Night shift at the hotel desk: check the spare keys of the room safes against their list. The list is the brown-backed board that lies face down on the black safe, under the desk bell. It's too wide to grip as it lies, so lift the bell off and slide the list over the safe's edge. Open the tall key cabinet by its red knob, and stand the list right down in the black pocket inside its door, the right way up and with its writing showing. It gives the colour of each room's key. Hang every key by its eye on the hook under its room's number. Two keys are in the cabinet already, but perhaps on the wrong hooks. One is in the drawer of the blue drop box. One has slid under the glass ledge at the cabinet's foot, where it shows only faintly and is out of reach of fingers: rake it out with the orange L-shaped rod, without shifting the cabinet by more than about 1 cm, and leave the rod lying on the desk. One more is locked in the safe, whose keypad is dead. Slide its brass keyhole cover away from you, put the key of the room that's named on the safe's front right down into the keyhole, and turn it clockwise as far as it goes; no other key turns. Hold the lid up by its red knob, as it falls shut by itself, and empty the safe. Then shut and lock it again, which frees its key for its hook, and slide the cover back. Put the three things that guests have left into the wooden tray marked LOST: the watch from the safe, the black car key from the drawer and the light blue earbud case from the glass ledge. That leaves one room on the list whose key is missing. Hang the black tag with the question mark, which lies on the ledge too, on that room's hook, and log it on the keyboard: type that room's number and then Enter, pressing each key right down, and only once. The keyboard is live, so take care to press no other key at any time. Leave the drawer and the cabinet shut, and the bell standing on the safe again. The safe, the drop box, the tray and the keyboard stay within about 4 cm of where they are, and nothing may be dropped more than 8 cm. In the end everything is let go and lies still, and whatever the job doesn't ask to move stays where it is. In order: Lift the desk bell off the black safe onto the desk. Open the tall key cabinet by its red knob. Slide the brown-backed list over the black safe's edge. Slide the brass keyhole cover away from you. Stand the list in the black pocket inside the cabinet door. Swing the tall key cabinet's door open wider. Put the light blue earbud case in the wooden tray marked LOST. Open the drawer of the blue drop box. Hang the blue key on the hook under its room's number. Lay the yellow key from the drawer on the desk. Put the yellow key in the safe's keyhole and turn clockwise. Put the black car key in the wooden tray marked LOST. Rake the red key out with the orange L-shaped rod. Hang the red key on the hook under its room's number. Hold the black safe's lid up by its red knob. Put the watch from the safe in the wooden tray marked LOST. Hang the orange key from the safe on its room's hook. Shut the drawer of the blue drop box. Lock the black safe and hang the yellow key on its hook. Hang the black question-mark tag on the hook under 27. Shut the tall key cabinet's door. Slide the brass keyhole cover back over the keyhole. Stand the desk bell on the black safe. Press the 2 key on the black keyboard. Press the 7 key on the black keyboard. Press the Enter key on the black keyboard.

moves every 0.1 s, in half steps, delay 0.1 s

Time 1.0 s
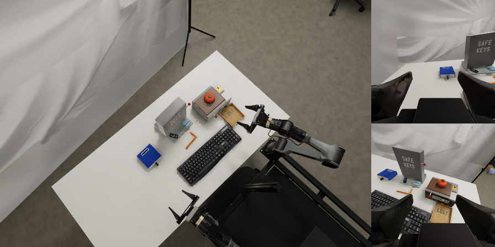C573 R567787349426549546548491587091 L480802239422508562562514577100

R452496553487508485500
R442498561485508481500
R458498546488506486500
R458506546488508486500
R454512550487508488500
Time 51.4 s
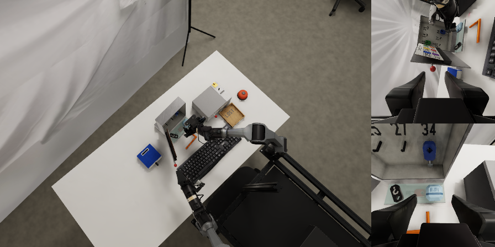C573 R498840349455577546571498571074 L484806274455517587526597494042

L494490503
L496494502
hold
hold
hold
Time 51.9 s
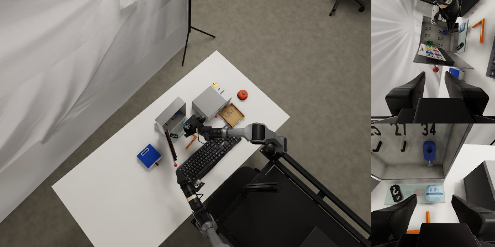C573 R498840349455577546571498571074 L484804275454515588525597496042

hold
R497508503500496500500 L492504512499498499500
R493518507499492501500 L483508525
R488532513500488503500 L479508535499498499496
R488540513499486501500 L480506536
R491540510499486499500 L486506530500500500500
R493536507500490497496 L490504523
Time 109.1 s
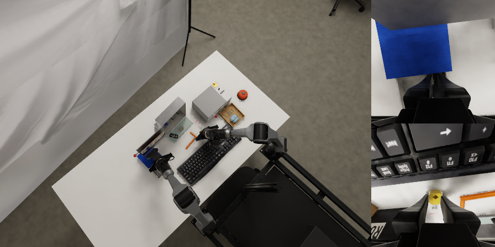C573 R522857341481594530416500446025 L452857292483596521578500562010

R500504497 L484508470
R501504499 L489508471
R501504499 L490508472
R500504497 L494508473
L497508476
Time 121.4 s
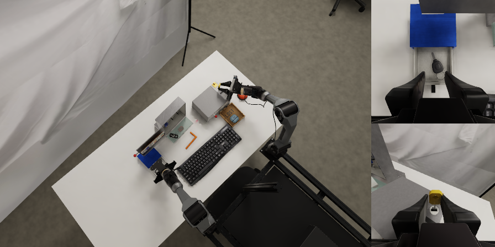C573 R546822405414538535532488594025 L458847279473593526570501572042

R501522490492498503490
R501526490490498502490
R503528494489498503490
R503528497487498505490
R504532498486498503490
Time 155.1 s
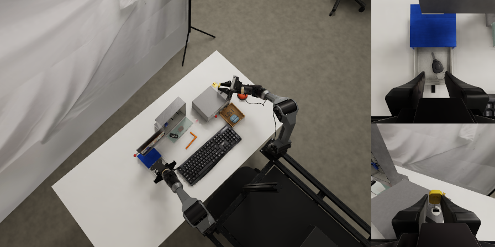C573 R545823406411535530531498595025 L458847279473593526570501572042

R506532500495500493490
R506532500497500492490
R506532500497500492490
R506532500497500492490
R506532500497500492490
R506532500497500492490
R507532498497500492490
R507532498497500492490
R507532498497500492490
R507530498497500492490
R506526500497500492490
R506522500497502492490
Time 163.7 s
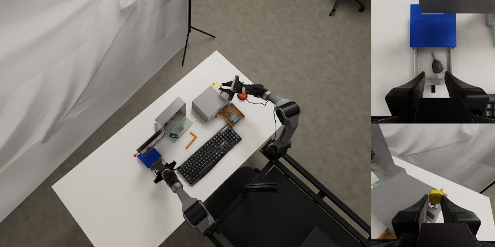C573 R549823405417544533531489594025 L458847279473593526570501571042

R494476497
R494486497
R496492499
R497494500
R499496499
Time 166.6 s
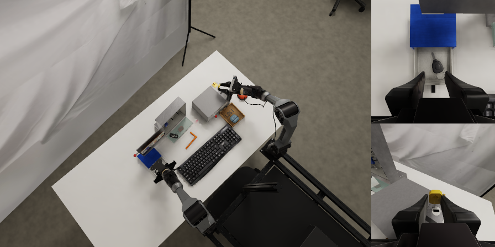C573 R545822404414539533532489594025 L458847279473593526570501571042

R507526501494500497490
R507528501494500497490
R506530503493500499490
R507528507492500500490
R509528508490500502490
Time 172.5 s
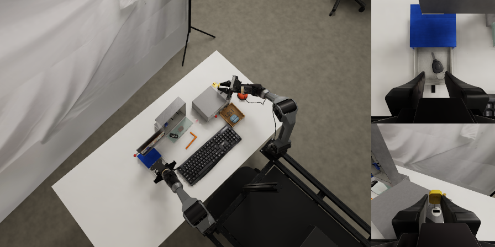C573 R545823406411536528530499595025 L458847279473593526570501571042

R507506501498502493490
R507510501498502493490
R507516501498502493490
R507518501498504493490
R506522503498504493490
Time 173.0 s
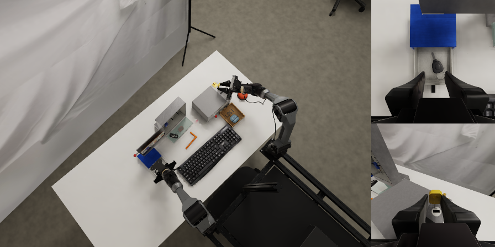C573 R544823406412538528530499596025 L458847279473593526570501571042

R506526503497504492490
R504528501497504492490
R506528500497504492490
R507528501497504492490
R506528503497504492490
R506528503497504492490
R507528501497504492490
R507528501497504492490
R507528501497504492490
R507528501497504492490
R506528503497504492490
R506528503497504492490
R507528501497504492490
R507528501497504492490
R507528501497504492490
R506520503497504492490
R506510503497504492490
R507504501497504492490
R507496501497504492490
R507488501498502493490
R506480500
R506474500
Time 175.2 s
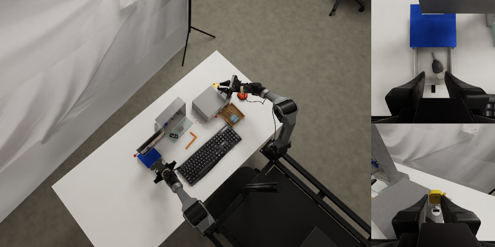C573 R545823406413541528530499595025 L458847279473593526570501571042

R503466500
R503458500
R500452500
R501456496512500505490
R504462493517500505490
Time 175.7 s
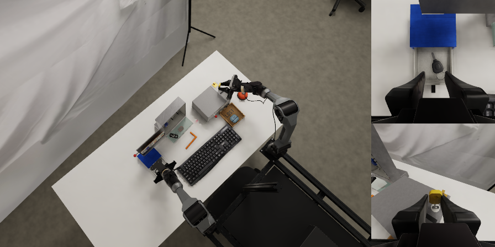C573 R546823406416546528531500595025 L458847279473593526570501571042

R501464493517500505490
R501466493516500506490
R501468493516500506490
R498468493513500506490
R497468494509500508490
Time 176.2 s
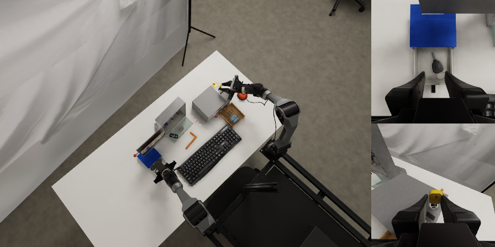C573 R548823405417545532531490595025 L458847279473593526570501571042

R494468495506500508490
R494466495503500508490
R496468496503500508490
R496468496503500508490
R493470496503498508490
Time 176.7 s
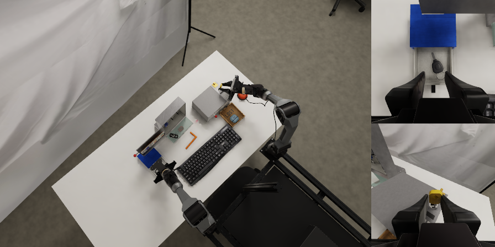C573 R548823405417545533531489594025 L458847279473593526570501571042

R491472498503498508490
R493476499503498506490
R494482497
R494488497
R496492499
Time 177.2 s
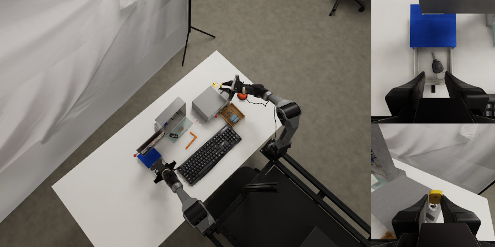C573 R548820405416543534532488594025 L458847279473593526570501571042

R497494500
R499496501
hold
hold
hold
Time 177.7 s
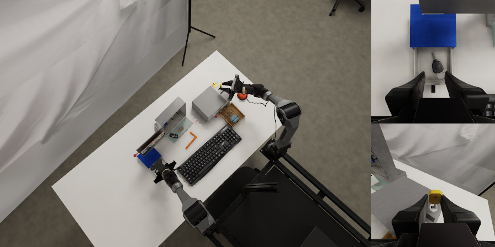C573 R548820405416542534532488594025 L458847279473593526570501571042

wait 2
R500506500
R497510500
R497514500499500501490
R499518501
R499522501
R500526500
R499524499
R499524499
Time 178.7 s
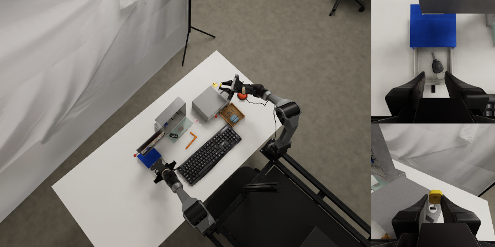C573 R547820406415540534532487594025 L458847279473593526570501571042

R497522497
R496520496
R493518496
R494518497
R496518496
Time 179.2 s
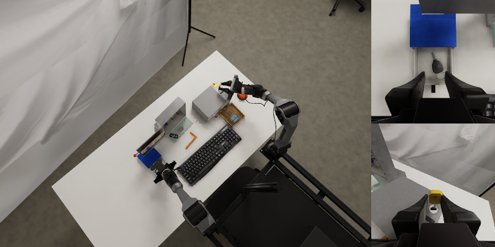C573 R546821405415540534531488594025 L458847279473593526570501571042

R497516494
R498516493
R498518490
R501522493
R504526496496500499490
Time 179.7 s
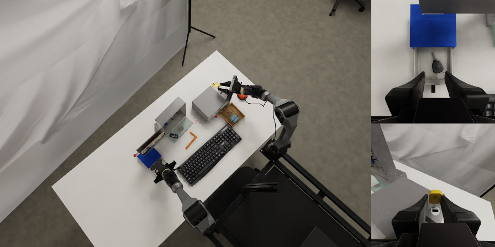C573 R545822405414540533531488594025 L458847279473593526570501571042

R507526498493502499490
R507530498492500500490
R507530501489500501490
R507532504487502502490
R507530507487502502490
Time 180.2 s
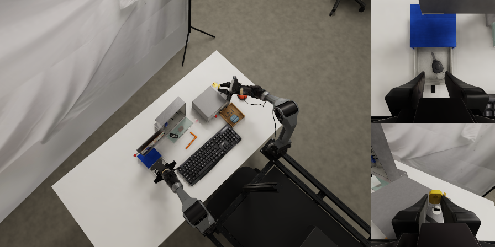C573 R545823404414539532530490595025 L458847279473593526570501571042

R509534508487502502490
R509538508487502502490
R510542509486502501490
R510540507489502498490
R512540505491502495490
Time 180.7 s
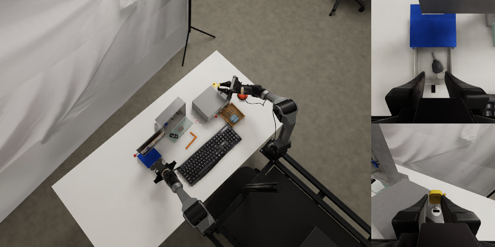C573 R545823405411535530530496595025 L458847279473593526570501571042

R510540504493502493490
R510540504492504490490
R511540502492504490490
R511540502494504492490
R510538501494502492490
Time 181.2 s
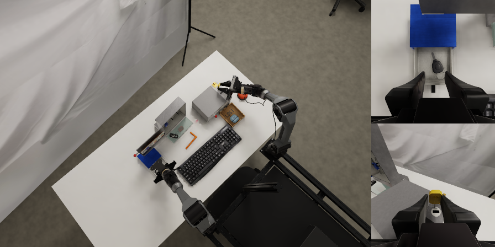C573 R545823406411535529530498595025 L458847279473593526570501571042

R508534500494502492490
R508532500495502493490
R508530500495502493490
R508530500497502492490
R508530500497502492490
R508530500497502492490
R508530500497502492490
R508530500497502492490
R507530498497502492490
R507530498497502492490
R508530500497502492490
R508526500497502492490
R507522501497502492490
R507518501497502492490
R508514500497502492490
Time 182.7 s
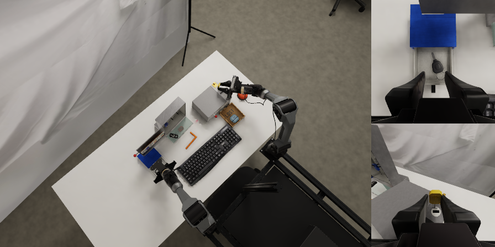C573 R545823406411534529530499595025 L458847279473593526570501571042

R508510500497502492490
R508508500498502493490
R507512498498502493490
R507514498498502493490
R507518498500502492490
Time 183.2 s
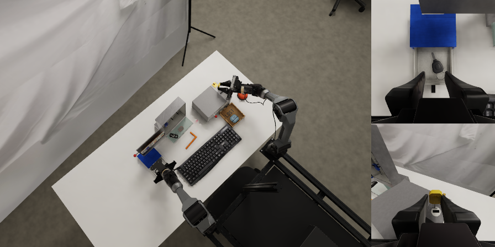C573 R545823406411535528530500595025 L458847279473593526570501571042

R506520500500502492490
R506522500500502492490
R506526500498502490490
R506528500498502490490
R506532500498502490490
R506530500498502490490
R506530500498502490490
R506530500498502490490
R506530500498502490490
R506530500498502490490
R506530500498502490490
R507530501498502490490
R507530501498502490490
R506530500498502490490
R506530500498502490490
R506530500498502490490
R506530500498502490490
R506530500498502490490
R506526500498502490490
R506522500498502490490
R506518500498502490490
R506514500498502490490
R506510500498504490490
R506508500500502492490
R507512498498502493490
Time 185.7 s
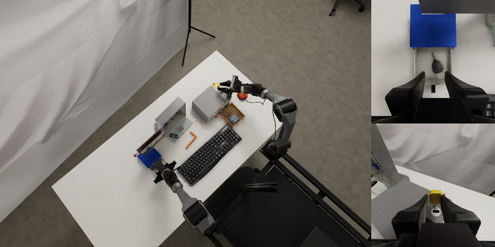C573 R545823406411537528530500595025 L458847279473593526570501571042

R507514498498502493490
R506518500498502493490
R506520500498502493490
R506522500500502492490
R506526500500502492490
R506528500498502490490
R506532500498502490490
R506530500497502492490
R506530500498502490490
R506530500498502490490
R506530500498502490490
R507530501498502490490
R507530501498502490490
R506530500497502492490
R506530500497502492490
R506530500498502490490
R506530500498502490490
R506530500498502490490
R506530500497502492490
R506530500497502492490
R506522500498502490490
R506514500498502490490
R506506500497502492490
R506498500497502492490
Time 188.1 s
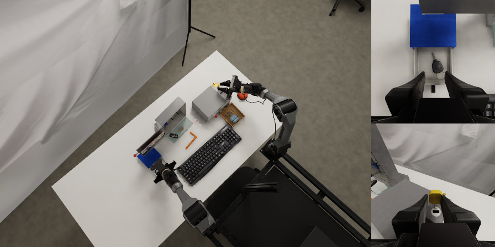C573 R544823406412538528530500595025 L458847279473593526570501571042

R507490498498502493490
R507482498500502494490
R506476500
R503468500
R501460499
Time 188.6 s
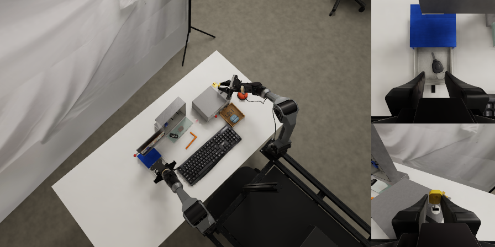C573 R546823406414543528531501595025 L458847279473593526570501571042

R500452497506500503490
R501456493513498504490
R502462491520498502490
R501466490519498503490
R500468492519498506490
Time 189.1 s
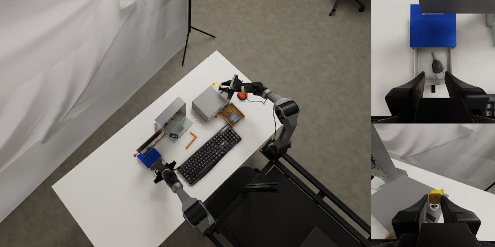C573 R547823406416546530532496595025 L458847279473593526570501571042

R500470492519498506490
R498470490514498505490
R497470492510498507490
R494470495506500505490
R494470495505500507490
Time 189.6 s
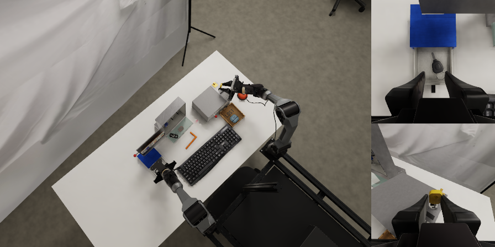C573 R548823406416544533531490594025 L458847279473593526570501571042

R494470495505500507490
R494470495505498507490
R494472495505498507490
R494476497503498506490
R494482497
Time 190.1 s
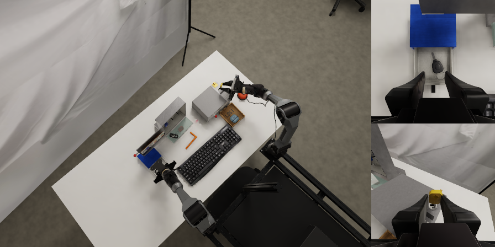C573 R549821406416543534532489594025 L458847279473593526570501571042

R496490496
R497492497
R496496499
hold
hold
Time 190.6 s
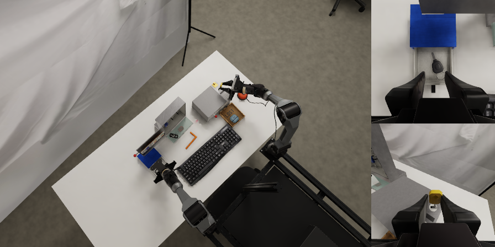C573 R548820405415541533531488594025 L458847279473593526570501571042

hold
R499504501
R499508501
R496512502
R496516502
R497520500
R497522500
R499522499
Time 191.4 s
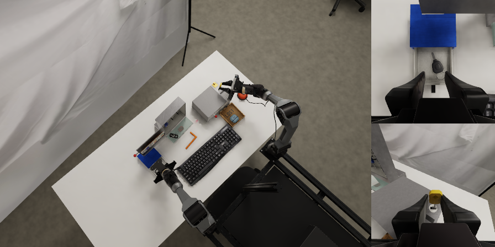C573 R547820405415540534532488594025 L458847279473593526570501571042

R499522499
R497520497
R494518497
R494516497
R493514499
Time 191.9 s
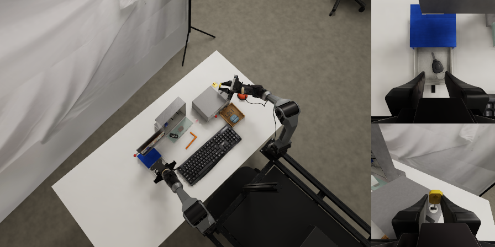C573 R546822405415540534532488594025 L458847279473593526570501571042

R496514496
R497514494
R500514494
R501516493
R503520494
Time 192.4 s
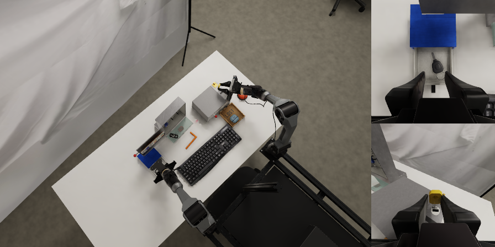C573 R545822404414540533531488594025 L458847279473593526570501571042

R504520498494502497490
R506522500494502497490
R506524503493502499490
R506528503490502499490
R506528505489500501490
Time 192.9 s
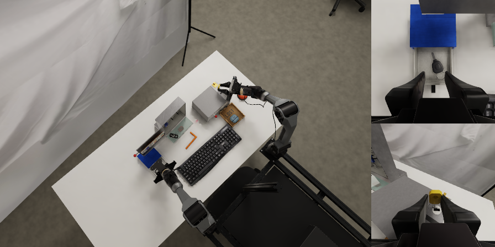C573 R545823404414540533531489594025 L458847279473593526570501571042

R506530508487500502490
R508534510487500502490
R510536509489500501490
R510540509489500498490
R510540507491502495490
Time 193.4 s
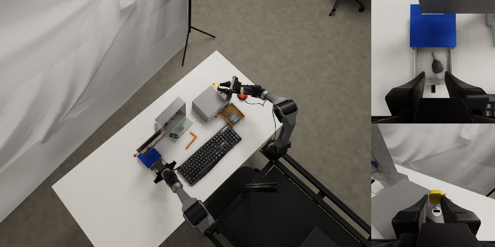C573 R545823405412536530531496595025 L458847279473593526570501571042

R512540505493502493490
R511540502495502490490
R511540502495502490490
R511540502495502490490
R511540502495502490490
R511538502495502490490
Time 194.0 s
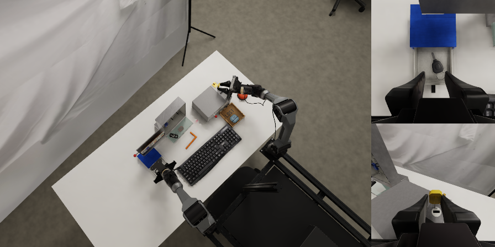C573 R544823406411535530531499595025 L458847279473593526570501571042

R510534501497502492490
R508532500497502492490
R508530500497502492490
R508530500497502492490
R508532500497502492490
R507530501497502492490
R507530501497502492490
R507530501497502492490
R508530500497502492490
R508530500497502492490
R507530501497502492490
R507524501497502492490
R507520501497502492490
R507518501497502492490
R507514501497502492490
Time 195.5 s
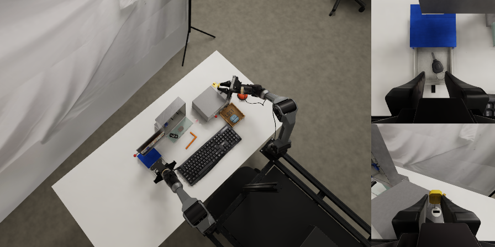C573 R544823406411535529531499595025 L458847279473593526570501571042

R508510500497502492490
R508506500498502493490
R508510500498502493490
R507514501498502493490
R507516501498502493490
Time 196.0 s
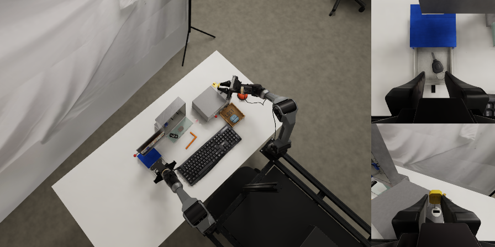C573 R544823406411536529530499595025 L458847279473593526570501571042

R507520501498502493490
R507522501497502492490
R507524501497502492490
R507528501497504492490
R507530501497504492490
R507530501497502492490
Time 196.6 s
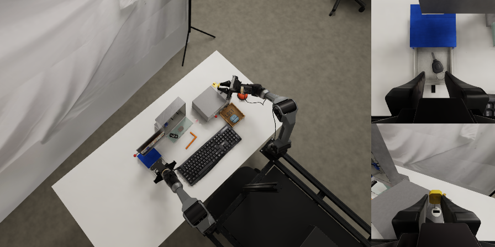C573 R544823406411536528530499595025 L458847279473593526570501571042

R507530501497504492490
R507530501497504492490
R507530501497502492490
R507530501497502492490
R507530501497504492490
R507530501497504492490
R507530501497504492490
R507530501497504492490
R507530501497502492490
R507530501497502492490
R507530501497504492490
R507530501497504492490
R507526501497504492490
R507522501497504492490
R507518501497504492490
R507514501497504492490
R507510501497504492490
R507506501497502492490
R507510501497502492490
R507514501498502493490
R507518501498504493490
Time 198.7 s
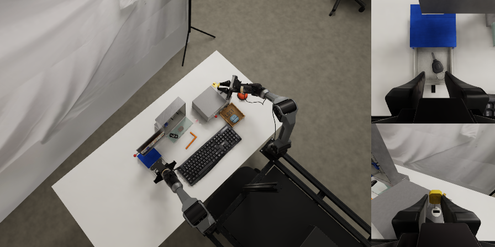C573 R544823406412538528530500595025 L458847279473593526570501571042

R507520501498504493490
R507522501498504493490
R507526501497504492490
R507528501498504490490
R507530501497504492490
R507530501497504492490
R507530501497504492490
R507530501497504492490
R507530501497504492490
R507530501497504492490
R507530501497504492490
R507530501497504492490
R507530501497504492490
R507530501497504492490
R507530501497504492490
R507530501497504492490
R507530501497504492490
R507530501497504492490
R506522500497504492490
R507514501497504492490
R507506501497504492490
R507496501497504492490
R507490501497504492490
R508482500498502493490
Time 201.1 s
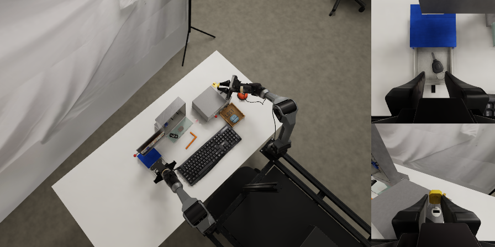C573 R544823406413540528531500595025 L458847279473593526570501571042

R506474500
R503466500
R503458500
R500452500
R501458499511500502490
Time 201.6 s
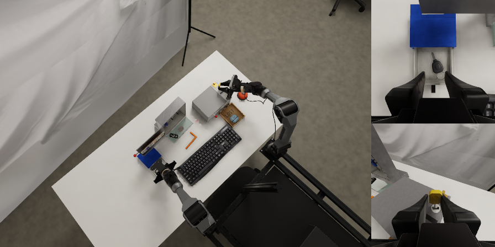C573 R546823406416546528532500595025 L458847279473593526570501571042

R503462494517500505490
R501464493519498506490
R501468493519498506490
R501470493517500505490
R500470492513500506490
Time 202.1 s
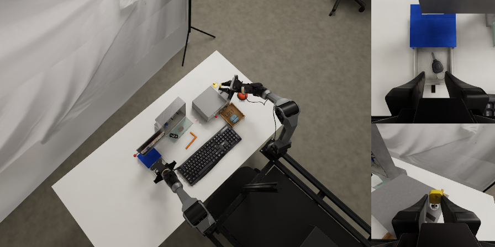C573 R547823406416545531531492595025 L458847279473593526570501571042

R497470494507500507490
R496470496505500507490
R496470496505500507490
R496470496505500507490
R496470496505500507490
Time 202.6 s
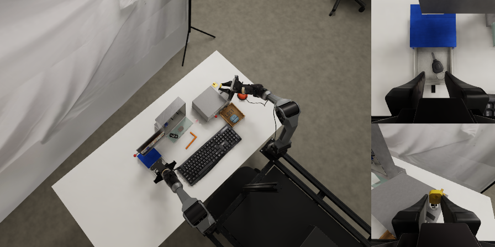C573 R548823405417544533531490594025 L458847279473593526570501571042

R494472497503500506490
R494474497503498506490
R496482499
R496488499
R496490499
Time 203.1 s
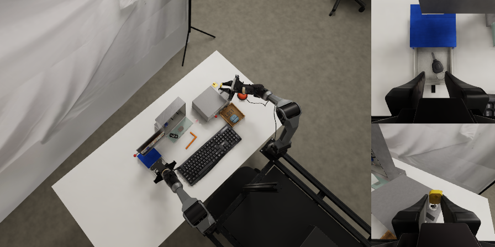C573 R548821405416543534532488594025 L458847279473593526570501571042

R496492499
R497494500
R499496501
R499496501
hold
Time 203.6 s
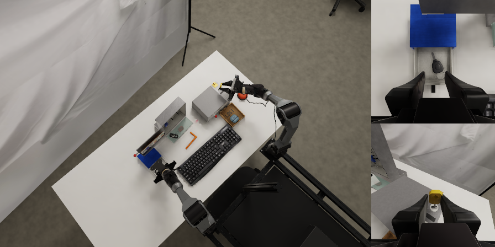C573 R548820405415542533531489594025 L458847279473593526570501571042

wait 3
R500504500
R499510501501500501490
R500514503
R500518503501500501490
R501524499
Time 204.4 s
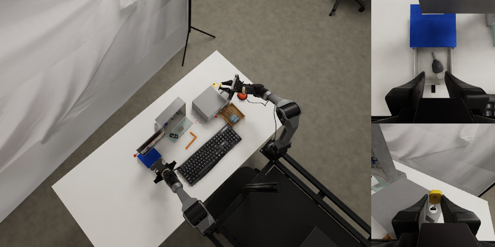C573 R547819405415540534531488594025 L458847279473593526570501571042

R503526497
R503528497
R501528496
R498526496
R497522494
